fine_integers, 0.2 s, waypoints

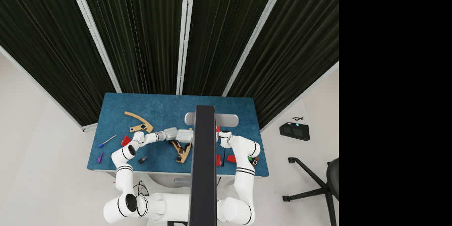R 378 -19 119, -27 6 -96, 21 98 0, 43, tips -9 70 134, -8 134 140, -15 90 84, -33 89 79, -52 94 76. L 433 25 15, -22 -16 -96, 53 -84 1, 36, tips -7 64 136, -5 122 143, 5 84 86, 23 85 82, 42 91 79. Camera -11 51 1268, 48 1 -88, 4 -100 1
37761,-1904,11905,-2966,-28430,-409,4294,-893,7019,13357,-829,13411,14005,-1471,8971,8422,-3255,8915,7936,-5166,9431,7634,43295,2472,1462,29079,8399,-3941,3554,-703,6430,13579,-523,12184,14303,549,8358,8649,2334,8482,8183,4185,9132,7908

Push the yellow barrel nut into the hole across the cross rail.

37654,-1821,11392,-2907,-28479,-441,4930,-894,7037,13354,-829,13399,14003,-1471,8971,8422,-3255,8915,7938,-5166,9431,7634,43599,2947,1260,29151,8540,-3807,0,-703,6414,13582,-522,12157,14295,551,8357,8657,2336,8481,8188,4185,9132,7908
